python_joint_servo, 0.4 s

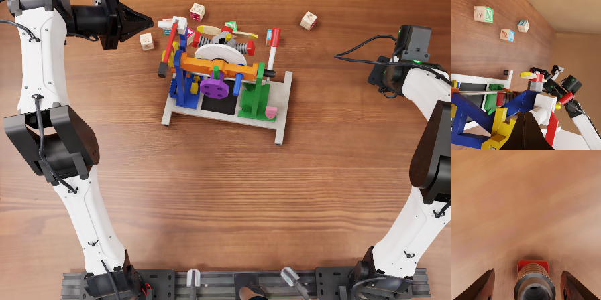R joints -12 123 80 -18 8 14, 490 -373 27, 45 -23 -87, -46 -89 -1, 48. L joints 10 140 138 -74 64 -18, 526 197 219, 29 -86 -42, 14 -39 91, 0. Camera 37 35 886, 30 0 -95, -1 -100 -1
right.servo_j([-0.205, 2.144, 1.403, -0.321, 0.134, 0.238])
right.gripper.move(0.048)
left.servo_j([0.180, 2.436, 2.416, -1.284, 1.111, -0.317])
left.gripper.move(0.000)

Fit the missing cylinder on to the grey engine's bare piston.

right.servo_j([-0.205, 2.139, 1.405, -0.327, 0.134, 0.238])
right.gripper.move(0.010)
